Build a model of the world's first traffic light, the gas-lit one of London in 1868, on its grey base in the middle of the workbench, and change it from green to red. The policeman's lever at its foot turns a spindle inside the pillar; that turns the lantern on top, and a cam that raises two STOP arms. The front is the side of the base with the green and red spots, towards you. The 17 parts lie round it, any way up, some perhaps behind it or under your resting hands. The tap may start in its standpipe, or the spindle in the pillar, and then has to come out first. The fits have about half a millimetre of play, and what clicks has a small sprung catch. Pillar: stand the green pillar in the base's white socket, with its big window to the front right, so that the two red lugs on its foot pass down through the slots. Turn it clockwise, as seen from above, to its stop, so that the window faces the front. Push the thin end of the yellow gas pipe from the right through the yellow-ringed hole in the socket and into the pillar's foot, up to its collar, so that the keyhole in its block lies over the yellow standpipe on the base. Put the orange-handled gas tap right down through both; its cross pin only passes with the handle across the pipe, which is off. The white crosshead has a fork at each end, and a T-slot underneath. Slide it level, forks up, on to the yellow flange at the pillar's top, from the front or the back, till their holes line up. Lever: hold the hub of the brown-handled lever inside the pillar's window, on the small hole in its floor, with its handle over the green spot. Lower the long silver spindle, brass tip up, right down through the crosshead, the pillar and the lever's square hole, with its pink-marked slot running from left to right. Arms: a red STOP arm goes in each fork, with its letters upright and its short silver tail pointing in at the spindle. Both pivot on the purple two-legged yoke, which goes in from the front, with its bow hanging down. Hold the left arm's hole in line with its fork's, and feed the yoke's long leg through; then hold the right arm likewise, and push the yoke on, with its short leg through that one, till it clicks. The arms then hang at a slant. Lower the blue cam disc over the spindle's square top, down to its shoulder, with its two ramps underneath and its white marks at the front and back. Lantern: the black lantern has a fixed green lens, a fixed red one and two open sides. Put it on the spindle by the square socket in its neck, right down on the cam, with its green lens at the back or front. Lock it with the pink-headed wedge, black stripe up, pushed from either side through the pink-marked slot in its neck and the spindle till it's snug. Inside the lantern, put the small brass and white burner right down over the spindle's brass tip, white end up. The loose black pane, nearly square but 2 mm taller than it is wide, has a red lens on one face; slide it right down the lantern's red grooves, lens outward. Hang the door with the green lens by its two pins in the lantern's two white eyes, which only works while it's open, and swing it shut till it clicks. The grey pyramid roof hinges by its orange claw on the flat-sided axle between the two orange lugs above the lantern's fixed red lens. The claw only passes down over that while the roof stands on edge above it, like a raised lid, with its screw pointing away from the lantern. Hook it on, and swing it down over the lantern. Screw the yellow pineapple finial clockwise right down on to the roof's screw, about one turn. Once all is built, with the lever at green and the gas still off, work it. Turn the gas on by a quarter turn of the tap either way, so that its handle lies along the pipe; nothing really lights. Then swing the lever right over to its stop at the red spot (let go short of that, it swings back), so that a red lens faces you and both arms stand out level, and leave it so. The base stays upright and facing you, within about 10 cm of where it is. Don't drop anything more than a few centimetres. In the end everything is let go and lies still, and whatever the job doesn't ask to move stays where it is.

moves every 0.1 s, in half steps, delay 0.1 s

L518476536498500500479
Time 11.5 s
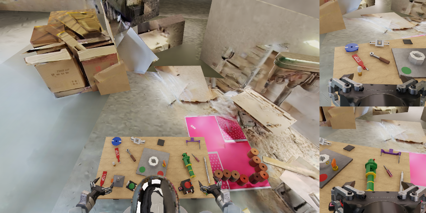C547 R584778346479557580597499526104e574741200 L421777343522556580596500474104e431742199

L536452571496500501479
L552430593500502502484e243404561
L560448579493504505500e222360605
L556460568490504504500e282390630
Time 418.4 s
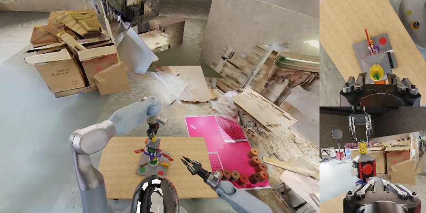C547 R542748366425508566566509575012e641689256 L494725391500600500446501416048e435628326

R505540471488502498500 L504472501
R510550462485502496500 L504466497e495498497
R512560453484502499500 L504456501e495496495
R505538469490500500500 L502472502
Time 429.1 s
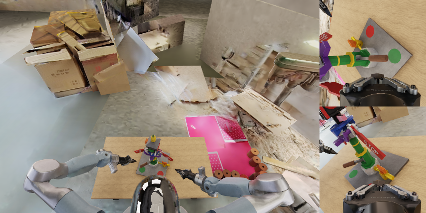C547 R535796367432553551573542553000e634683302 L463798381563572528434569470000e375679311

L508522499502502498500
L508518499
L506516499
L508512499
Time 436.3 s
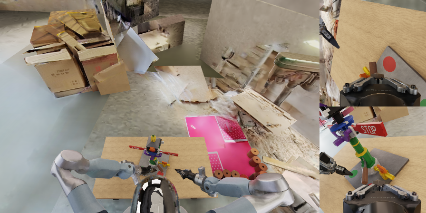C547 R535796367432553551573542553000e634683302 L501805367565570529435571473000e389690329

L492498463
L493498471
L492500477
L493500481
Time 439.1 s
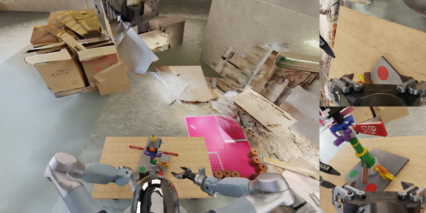C547 R535796367432553551573542553103e634683302 L499804356564572528434570472103e385688325

hold
hold
hold
hold
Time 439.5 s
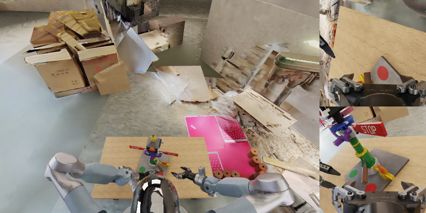C547 R535796367432553551573542553103e634683302 L499804356564572528434570472103e385688325

done
